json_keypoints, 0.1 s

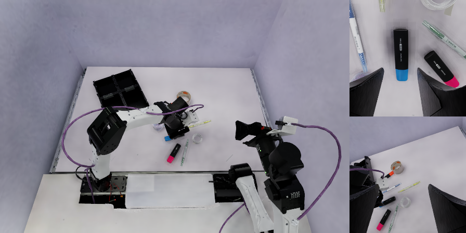R 136 -286 337, 100 4 -9, 1 -93 -38, 82. L 242 -24 55, 11 -35 -93, -95 -31 0, 55. Camera -183 2 942, 51 -3 -86, -2 -100 2
{"right": {"points": [16.4, -291.8, 347.3, 135.4, -239.1, 355.8, 136.2, -333.8, 317.5]}, "left": {"points": [228.4, 18.2, 166.0, 206.3, -35.9, 54.6, 277.9, -12.3, 54.4]}}

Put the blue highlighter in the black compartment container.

{"right": {"points": [16.4, -291.8, 347.3, 135.4, -239.1, 355.9, 136.2, -333.8, 317.6]}, "left": {"points": [228.1, 20.1, 154.1, 207.0, -34.0, 42.7, 277.4, -9.5, 42.4]}}
